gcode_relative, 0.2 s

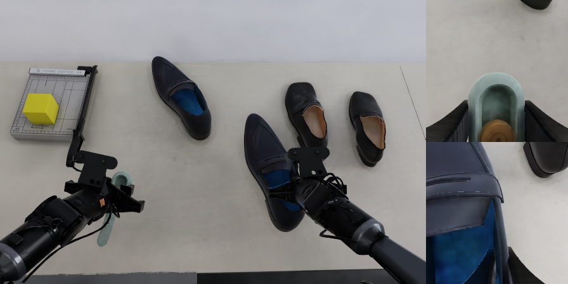R 260 -232 126, 49 -4 -87, 0 -100 5, 7. L 257 173 146, 55 -22 -81, -31 -95 4, 42. Camera -11 3 859, 47 -5 -88, -4 -100 4

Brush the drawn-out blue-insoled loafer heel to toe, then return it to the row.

T1 G91 G1 X-5.4 Y2.1 Z15.8 A0.9 B0.6 C1.1 S0.0
T2 G91 G1 X0.0 Y0.0 Z0.0 A0.0 B0.0 C0.0 S0.1
